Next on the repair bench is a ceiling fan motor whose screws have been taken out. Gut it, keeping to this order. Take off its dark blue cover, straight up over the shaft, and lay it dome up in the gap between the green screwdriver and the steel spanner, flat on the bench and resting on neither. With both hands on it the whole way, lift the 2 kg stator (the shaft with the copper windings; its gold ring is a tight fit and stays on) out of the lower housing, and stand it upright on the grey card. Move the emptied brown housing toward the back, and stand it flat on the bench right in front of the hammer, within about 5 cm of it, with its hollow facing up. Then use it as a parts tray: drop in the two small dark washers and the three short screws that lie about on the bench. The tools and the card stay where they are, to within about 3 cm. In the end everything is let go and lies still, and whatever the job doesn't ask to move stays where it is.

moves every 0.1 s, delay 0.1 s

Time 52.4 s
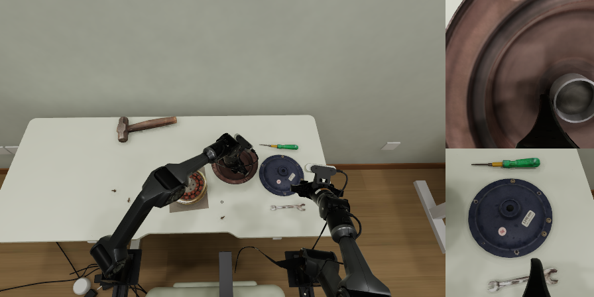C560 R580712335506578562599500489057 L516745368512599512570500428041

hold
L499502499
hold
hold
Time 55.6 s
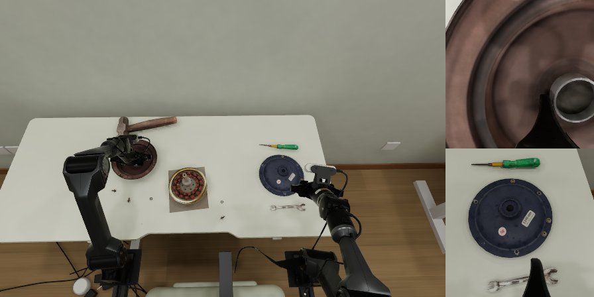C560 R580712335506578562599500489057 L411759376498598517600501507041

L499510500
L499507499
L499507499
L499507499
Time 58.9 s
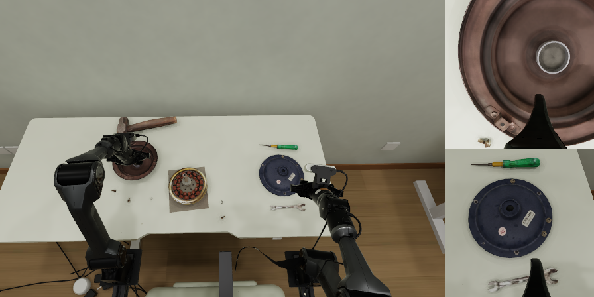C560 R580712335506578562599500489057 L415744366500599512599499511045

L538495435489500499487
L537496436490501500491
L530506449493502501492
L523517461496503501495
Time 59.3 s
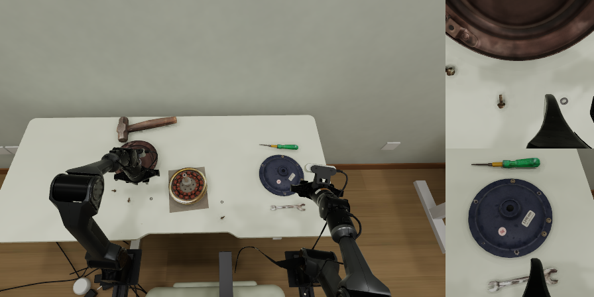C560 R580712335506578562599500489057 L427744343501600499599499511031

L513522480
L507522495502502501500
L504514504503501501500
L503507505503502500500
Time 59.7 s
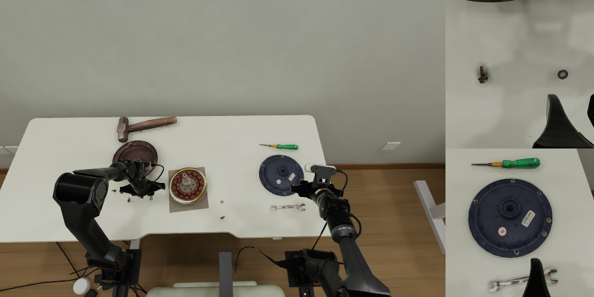C560 R580712335506578562599500489057 L430751337500600496599501510028

L502502505
L501500504
L501500503
L501500503
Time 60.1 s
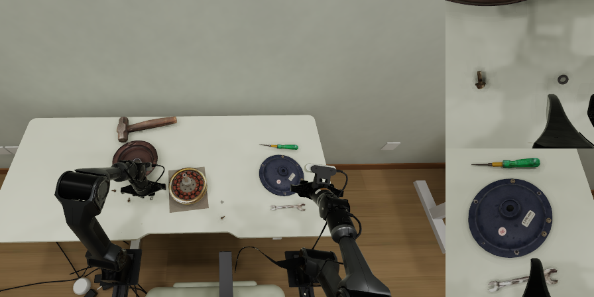C560 R580712335506578562599500489057 L430752337500600497600500510028

L501500502
hold
hold
hold
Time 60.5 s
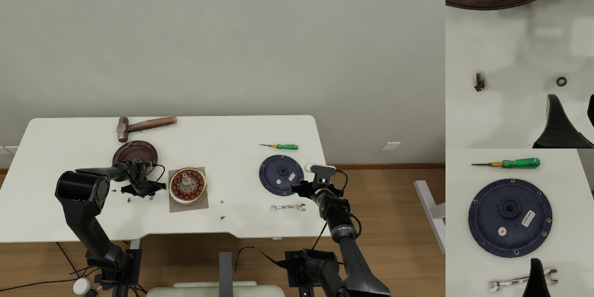C560 R580712335506578562599500489057 L431752338500600498600500509028

hold
hold
L502509499
L503519497
L503527498
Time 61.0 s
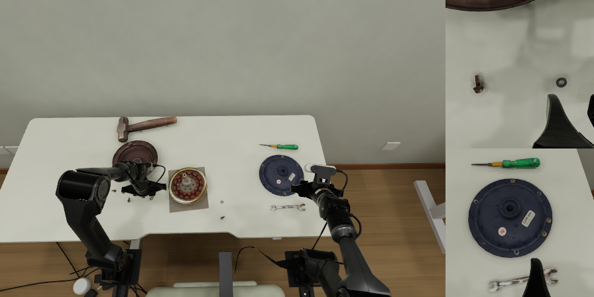C560 R580712335506578562599500489057 L431754338500600498600500508028

L501529499
L500523501
L500516501
L500508501
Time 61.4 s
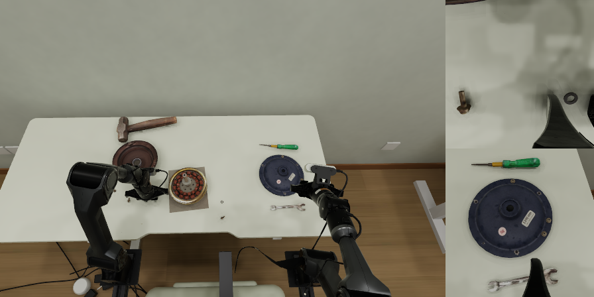C560 R580712335506578562599500489057 L431763337500600498600500507028

L500503501
L500503501
L500503501
L499503500
L500503501
L500503501
L500503501
L500503501
L500503501
L500503501
L499503501
L500503501
L500502501
L499501501
L500501501500498500479
L500501501500498500479
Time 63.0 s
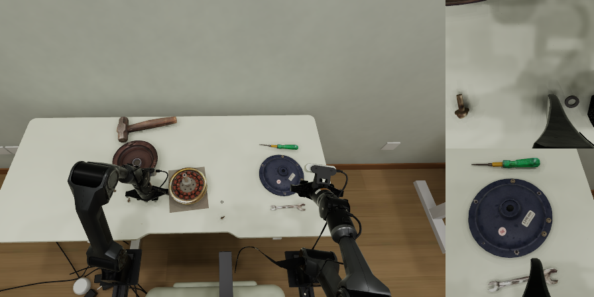C560 R580712335506578562599500489057 L432763337500600498600500507016

L499501500500498500491
hold
hold
hold
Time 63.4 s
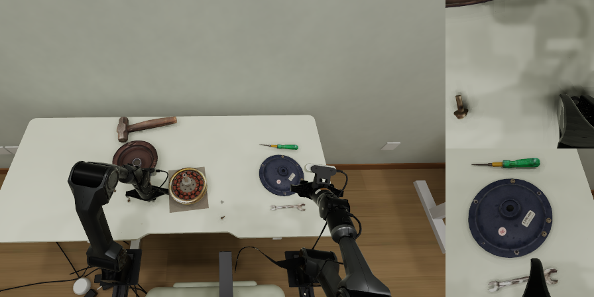C560 R580712335506578562599500489057 L432763337500600498600500507010

hold
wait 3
L500490500
L500479500
L497460503
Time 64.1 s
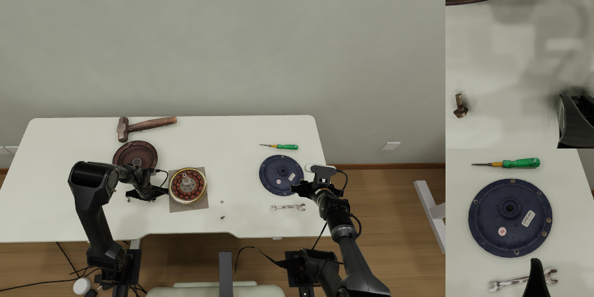C560 R580712335506578562599500489057 L432760338500600499600500508010

L495445506
L490448515498490501500
L486458521497481500500
L480473529498471500500
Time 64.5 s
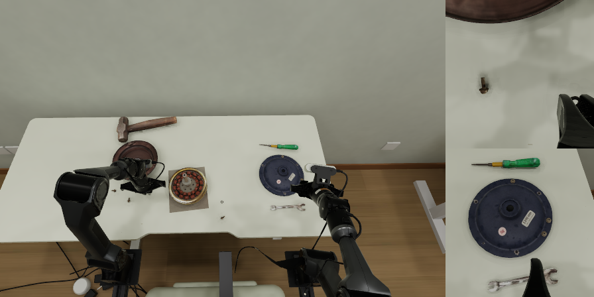C560 R580712335506578562599500489057 L429747342498600498599502515010

L476482535499467500500
L472490541499464499500
L470494543499464499500
L471499543499464499500
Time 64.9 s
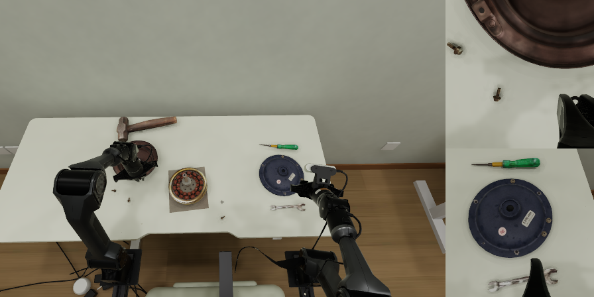C560 R580712335506578562599500489057 L420744356499600498586502551010

L472503541498464499500
L480516530499475499500
L487527519501485499500
L495529509501493499500
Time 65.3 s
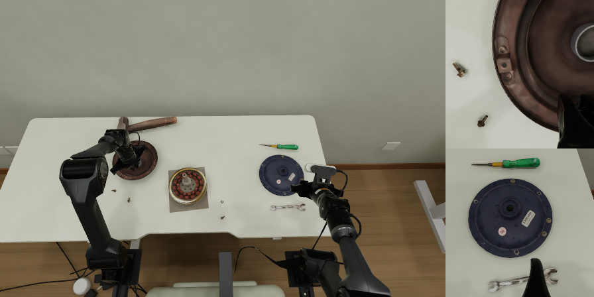C560 R580712335506578562599501489057 L412752366499600495567505574010

L498525508503497499500
L500512506503498499500
L500503504
L500497502
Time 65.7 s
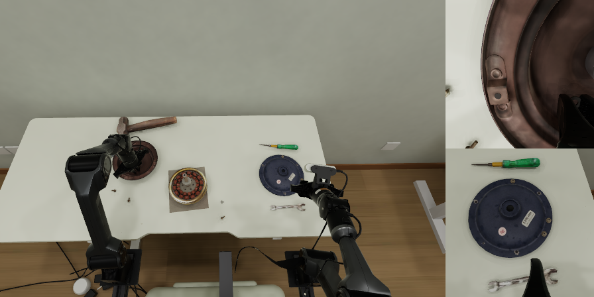C560 R580712335506578562599501489057 L412758368499600497566503575010

L500496502
L500496501
L501496501
L501496501
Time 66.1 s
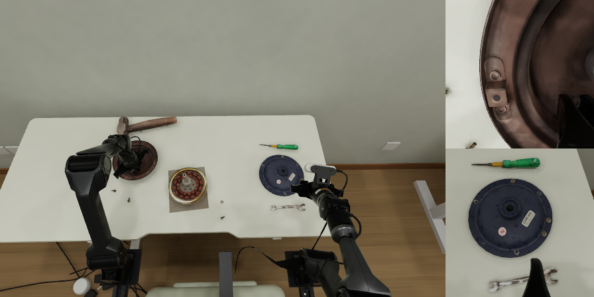C560 R580712335506578562599501489057 L412758368499600497565503576010

L500496501
L500496501
L500497501
L500498500
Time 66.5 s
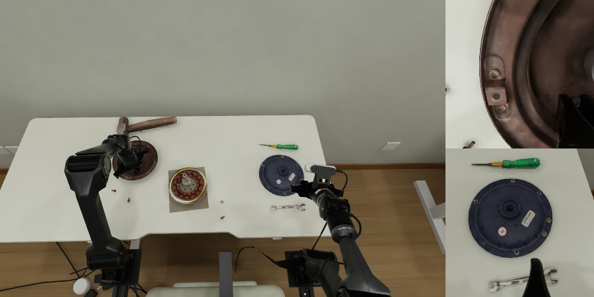C560 R580712335506578562599501489057 L412758368500600498565502576010

hold
hold
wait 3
L500500500500500500514
L500500500500500500514
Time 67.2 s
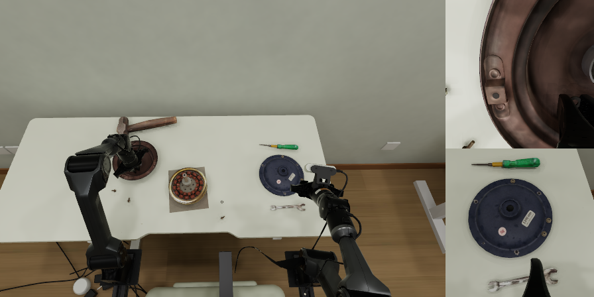C560 R580712335506578562599501489057 L412757368500600498565502576015

L500500500500500500509
hold
hold
hold
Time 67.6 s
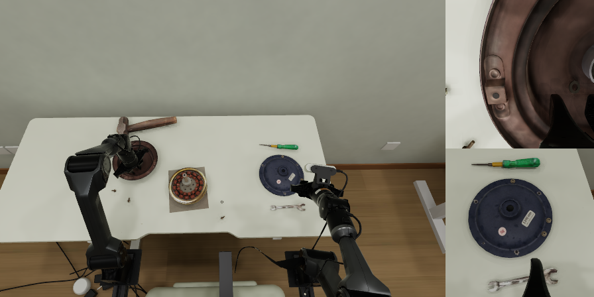C560 R580712335506578562599501489057 L412757368500600498565502576023

L500489500
L500478500
L508466494498501500500
L515460489495501499500
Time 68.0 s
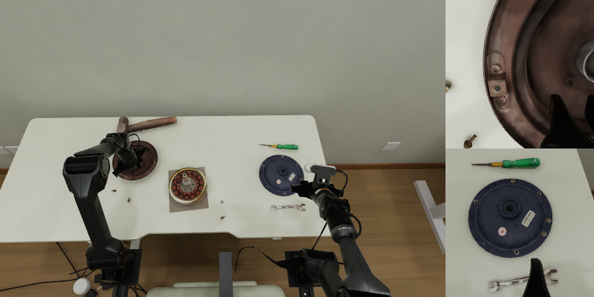C560 R580712335506578562599501489057 L412752368500600498565501576023

L534468476493499500500
L551478465492497500500
L561491457491498502500
L563498452491500503500
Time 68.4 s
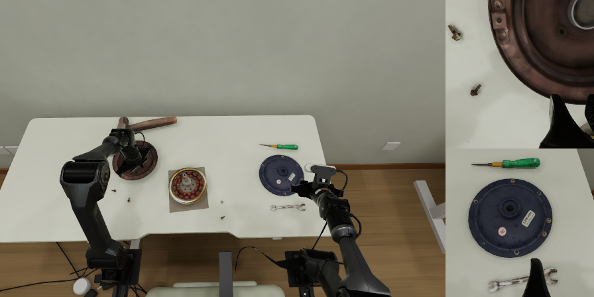C560 R580712335506578562599501489057 L425743359500600492564507577023

L563500454492502504500
L564500456494503505500
L566499462496505505500
L567499467498505505500
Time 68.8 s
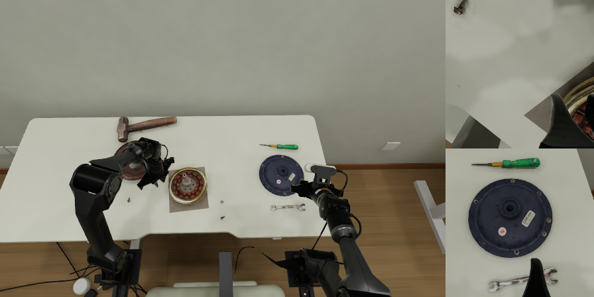C560 R580712335506578562599501489057 L448743344496599485566514574023

L569500474501505504500
L571501481503503504500
L573502489505501502500
L575502493506499501500
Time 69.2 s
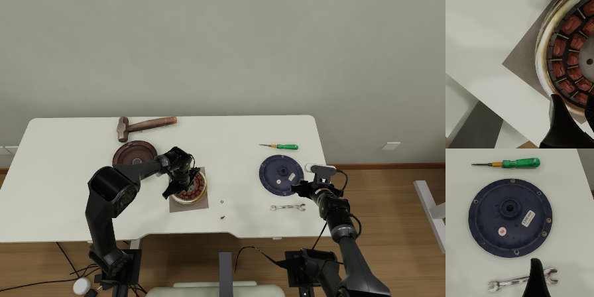C560 R580712335506578562599501489057 L472742337493599489569513571023

L575502496506496499500
L574502496507495498500
L562511496506494498505
L551520496505494498500
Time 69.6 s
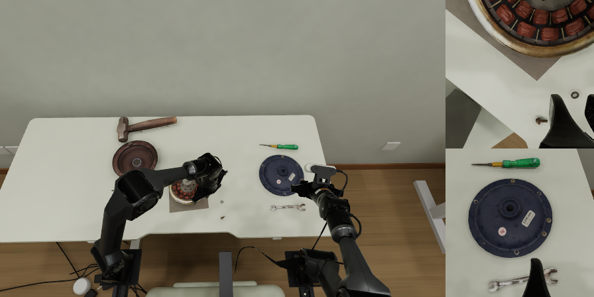C560 R580712335506578562599501489057 L499744335498600497566504575027

L530527498503496499500
L516528501
L508519503
L505511503
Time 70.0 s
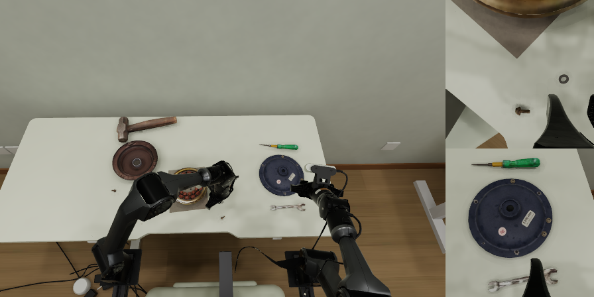C560 R580712335506578562599501489057 L504751334499600498563503577028

L503505502
L502503502
L502503501
L502503501
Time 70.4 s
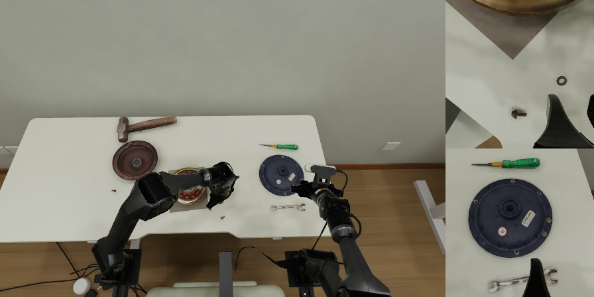C560 R580712335506578562599501489057 L504751335499600498563502577028

L502503501
L502502501
hold
hold
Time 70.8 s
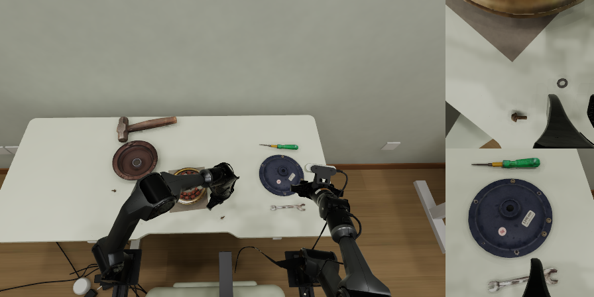C560 R580712335506578562599501489057 L504752335498600499564502577028

hold
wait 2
L502509499
L504518499
L503525499
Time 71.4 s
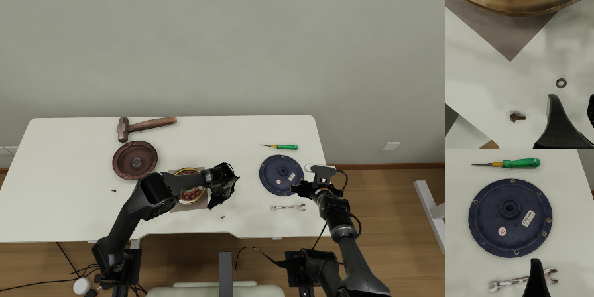C560 R580712335506578562599501489057 L505754335498600499564502577028

L502527499
L501521500
L499516500
L498508499
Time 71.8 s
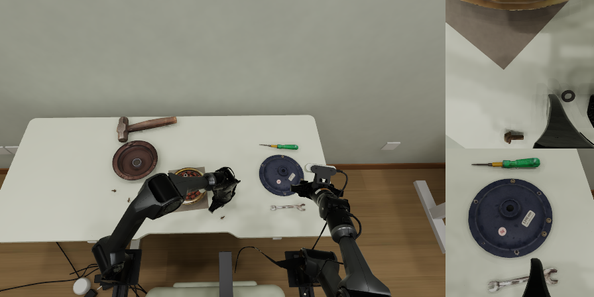C560 R580712335506578562599501489057 L506762335499600499564502577028

L498504499
L497502499
L497502499
L497502499
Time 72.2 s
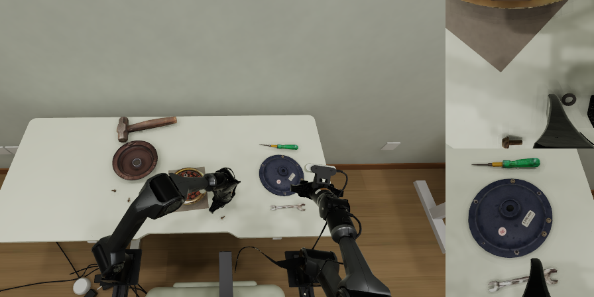C560 R580712335506578562599501489057 L506762335499600499564501577028

L497502499
L497501499
L497501499
L497501499
L497501499
L498501499
L498501499
hold
L499502500
L499503500
L499503500
L499502500
L499502500
L499503500
L499502500
L499502500
L499502499
L499502499
L499502499
L499502499
L499502499
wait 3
L499501499499500501479
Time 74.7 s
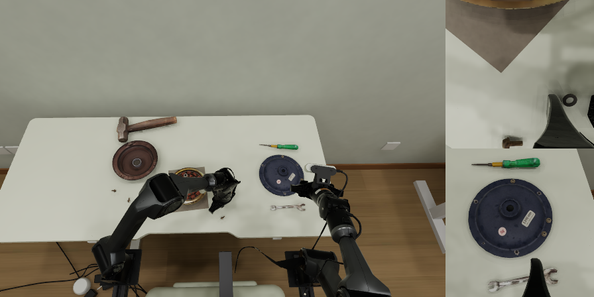C560 R580712335506578562599501489057 L506762335500600500564500577022

L499501499499500501479
L498501498499500501491
L498501498
L498501498
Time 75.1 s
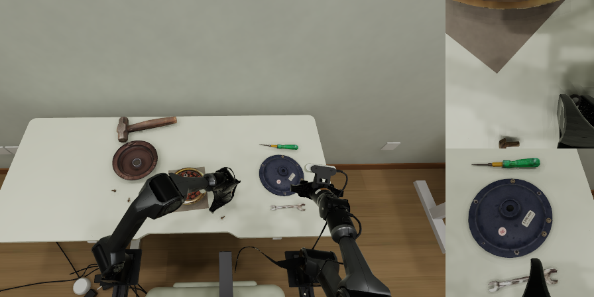C560 R580712335506578562599501489057 L506762335500600500564500577010

L498501498
L498501498
L498501499
L498501499
L498501498
L499501498
hold
L498501499
hold
L499489499
L499478499
L494459499
L495438503
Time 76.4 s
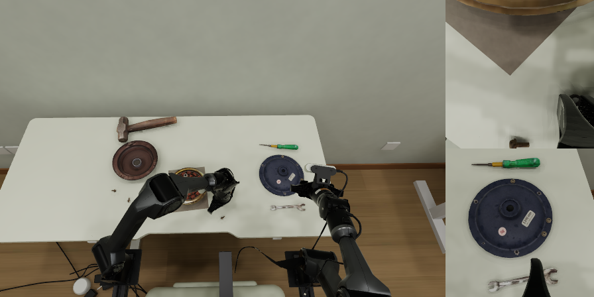C560 R580712335506578562599501489057 L502761333493600496564507577010

L484431506502500496500
L472434507502499496500
L453447506501498497500
L442457505501497497500
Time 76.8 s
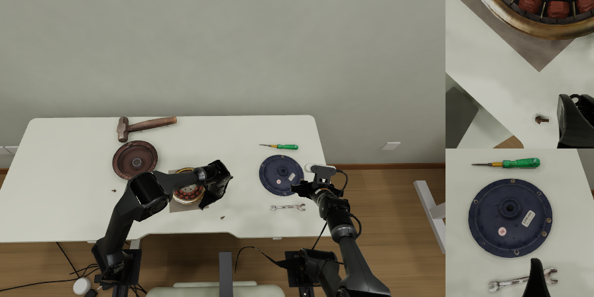C560 R580712335506578562599501489057 L491744332491599493563511577010

L437462505502495495500
L436464506503493494500
L436469513505490493500
L436474521506488493500
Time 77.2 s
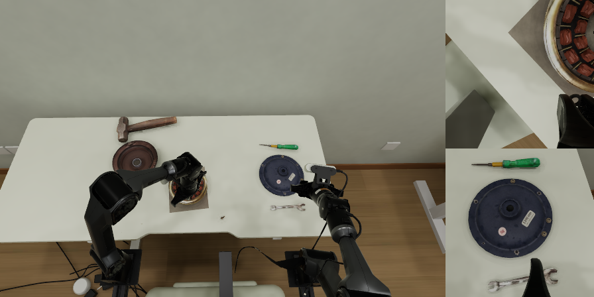C560 R580712335506578562599501489057 L466736332490599488556515581010

L438483533507485493500
L441489543508484494500
L447497554509484495500
L451503562510486496500
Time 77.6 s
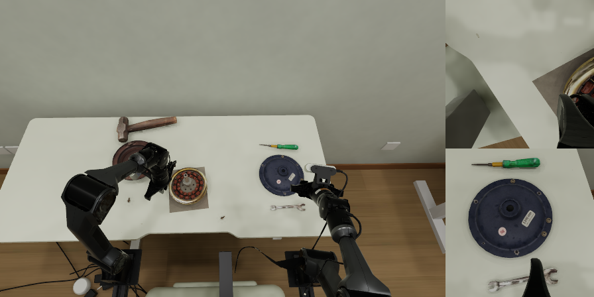C560 R580712335506578562599501489057 L440736341494599485538516591010

L455508570511488496500
L456510573512490496500
L457512572513493497500
L458514570513495497500
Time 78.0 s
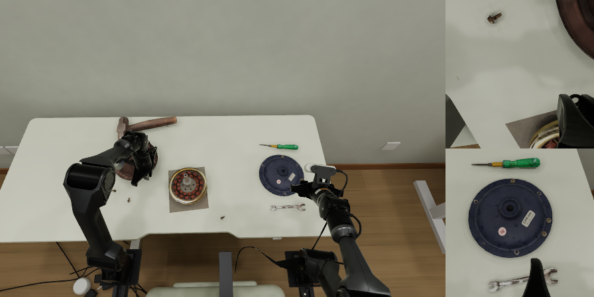C560 R580712335506578562599501489057 L426743357498599486528515595010

L470521557514497498500
L481527545514498499500
L492525533513499500500
L498520528512500500500
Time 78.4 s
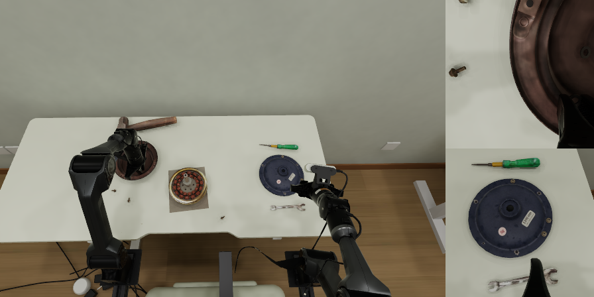C560 R580712335506578562599501489057 L418756366499599488525512596010

L500505526512500500500
L500497525512500500500
L500490521510500500500
L501489517508500500500
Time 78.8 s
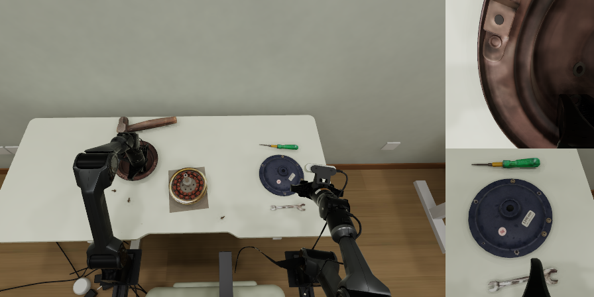C560 R580712335506578562599501489057 L418760368499600491525508596010

L501489517508500500500
L501489517508500500500
L501490515507500500500
L501491512506500500500
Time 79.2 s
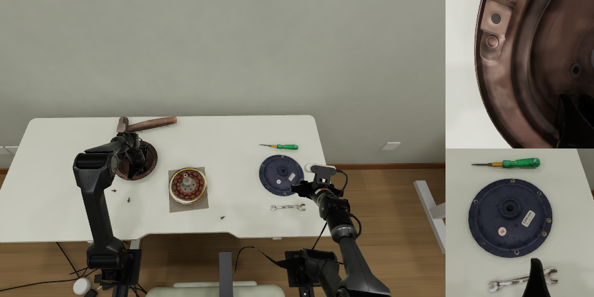C560 R580712335506578562599501489057 L418760369499600493525507597010

L501492510505500500500
L500494507503500500500
L500496504
L500498502
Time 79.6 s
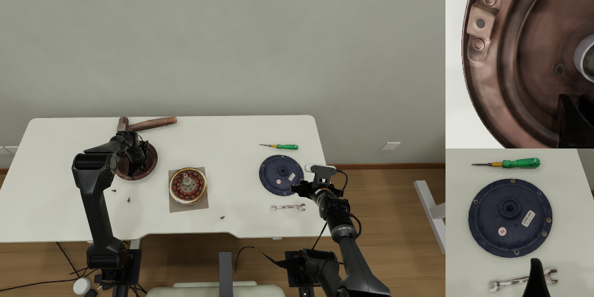C560 R580712335506578562599501489057 L418758372499600497525503597010

hold
hold
hold
hold
L500500499500500500514
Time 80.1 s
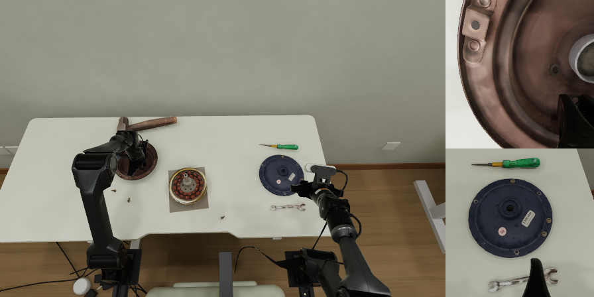C560 R580712335506578562599501489057 L418757372499600498525502597010

L500501499500500500514
L500501499500500500509
hold
hold
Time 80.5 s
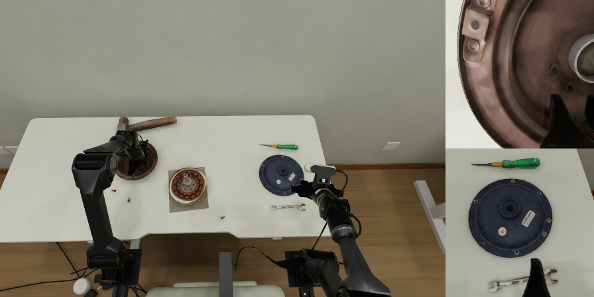C560 R580712335506578562599501489057 L418757372499600498525502597023

hold
L500490498
L500479498
L494467492498501500500
L488460485496502499500
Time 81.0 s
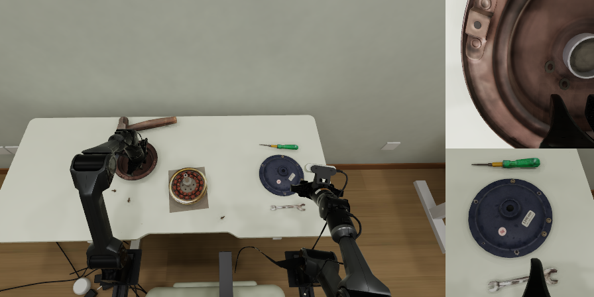C560 R580712335506578562599501489057 L418752372499600499525501597023

L473468469497509499500
L458480455498516499500
L449493445499518500500
L447499444500518500500
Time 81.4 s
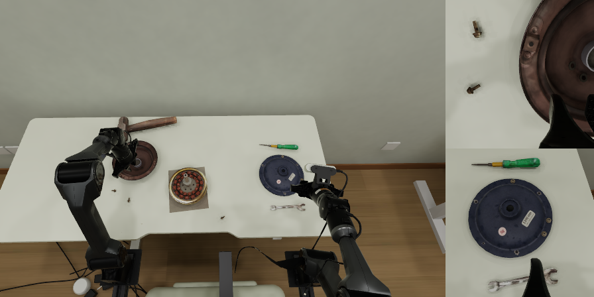C560 R580712335506578562599501489057 L406743359500600496537504593023

L456510456502514500500
L465520466502511500500
L479526482502506500500
L489527492502503500500
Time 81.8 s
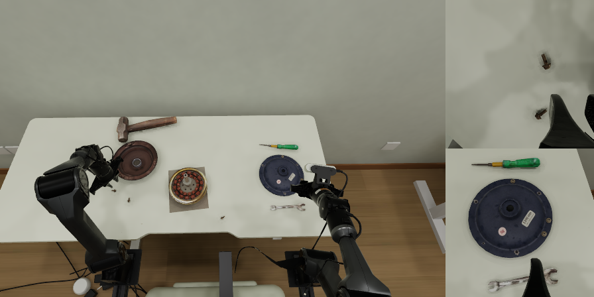C560 R580712335506578562599501489057 L394747346501600497550502587023

L496519498
L498512499
L499506499
L499505498
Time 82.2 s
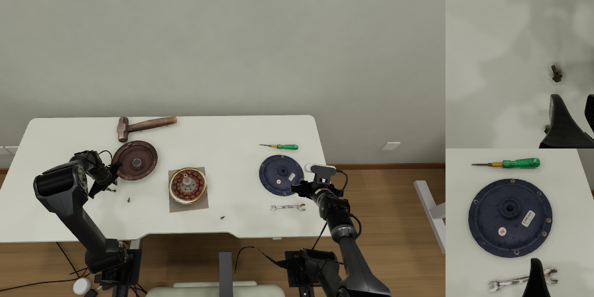C560 R580712335506578562599501489057 L393750346501600499550501586023

L499505498
L499505498
L500504498
L500502499
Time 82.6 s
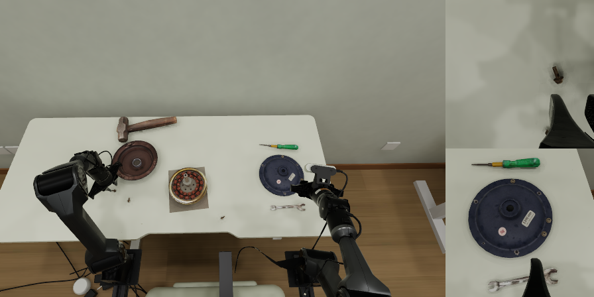C560 R580712335506578562599501489057 L393751346501600498550501586023

hold
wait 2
L499509500
L498517500
L498524500
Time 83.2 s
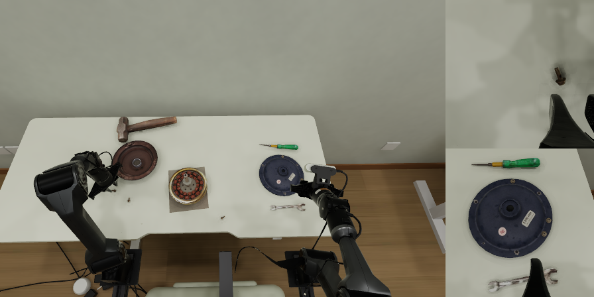C560 R580712335506578562599501489057 L393754346501600498550501587023

L499527500
L500521500
L500516500
L500508501
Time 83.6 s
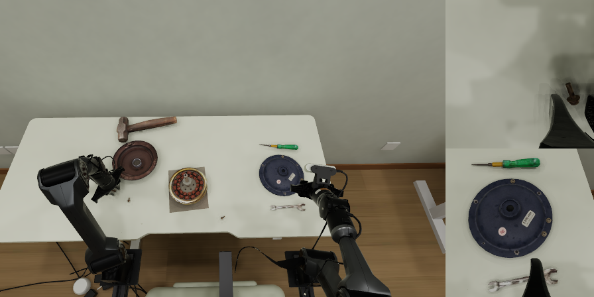C560 R580712335506578562599501489057 L393762345501600498550501586023

L500503501
L500500500500500501483
L500500500500500501483
L500500501500500500494
